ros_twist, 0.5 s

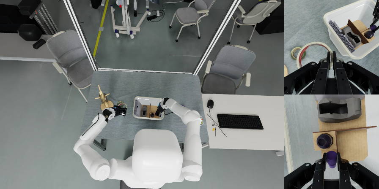R 452 -126 84, -5 24 -97, 98 -18 -9, 26. L 451 151 174, 48 -51 -71, -62 -78 13, 8. Camera -19 35 1291, 48 -2 -88, 0 -100 2

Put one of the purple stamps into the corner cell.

right_twist: {linear: {x: -0.002, y: -0.002, z: -0.003}, angular: {x: 0.00, y: -0.01, z: 0.00}}
right_gripper: {position: 0.041}
left_twist: {linear: {x: 0.001, y: -0.002, z: 0.002}, angular: {x: 0.00, y: 0.00, z: 0.01}}
left_gripper: {position: 0.000}
